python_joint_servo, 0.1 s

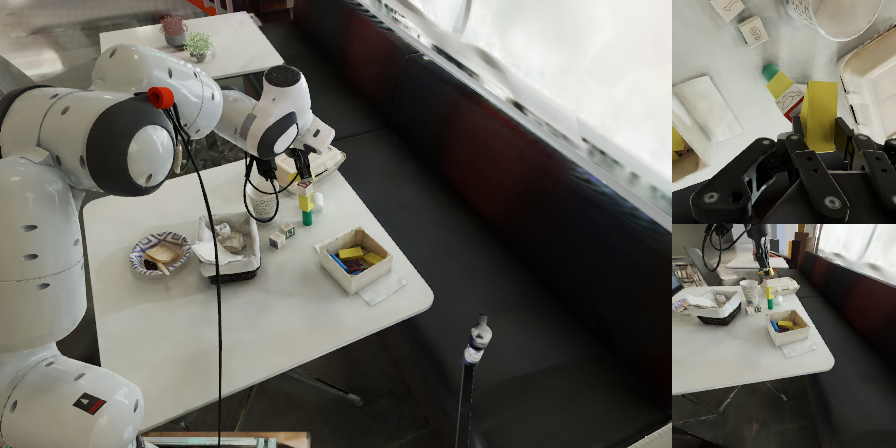R joints -15 26 -9 -105 16 149 39, 670 -279 186, 33 -5 -94, 91 27 31, 33. Camera -242 -365 904, 71 0 -70, 1 -100 0
arm.servo_j([-0.269, 0.450, -0.151, -1.833, 0.285, 2.601, 0.678])
arm.gripper.move(0.033)

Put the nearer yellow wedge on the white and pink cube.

arm.servo_j([-0.251, 0.457, -0.166, -1.848, 0.258, 2.622, 0.695])
arm.gripper.move(0.000)
